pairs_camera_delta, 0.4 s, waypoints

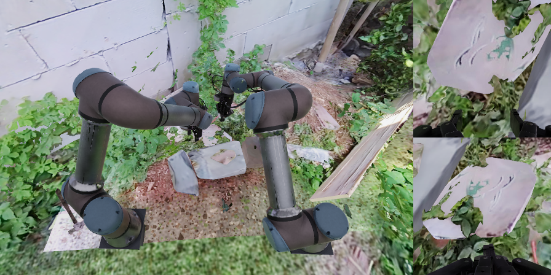R 93 -106 1347, -13 82 56, -65 -49 58, 0. L -74 -3 1268, -1 76 65, 59 53 -61, 65. Camera 1123, -2 -54 -84

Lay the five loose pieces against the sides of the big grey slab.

R: position x=+1 y=-37 z=-39 rotation rx=+0.2 ry=-0.5 rz=+0.1 | L: position x=-3 y=-32 z=-40 rotation rx=+0.8 ry=+0.4 rz=-0.1 grip=-1
